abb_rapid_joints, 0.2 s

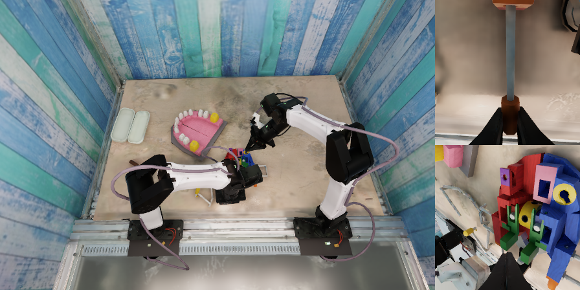R joints 26 106 79 -56 -41 24, 278 -45 109, -21 63 -75, 0 -77 -64, 0. L joints -71 98 62 -53 0 -75, 101 30 36, 2 0 -100, 9 -100 1, 12. Camera -176 59 924, 50 1 -86, -1 -100 -2
T_ROB_R: MoveAbsJ [26.3,106.2,78.8,-55.7,-41.0,23.9], vmax, fine, tool0;
T_ROB_R: g_MoveTo 0.0;
T_ROB_L: MoveAbsJ [-70.7,98.1,61.8,-53.1,-0.4,-74.9], vmax, fine, tool0;
T_ROB_L: g_MoveTo 12.4;

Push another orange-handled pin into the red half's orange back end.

T_ROB_R: MoveAbsJ [29.5,113.4,90.6,-62.3,-33.9,37.6], vmax, fine, tool0;
T_ROB_L: g_MoveTo 5.1;
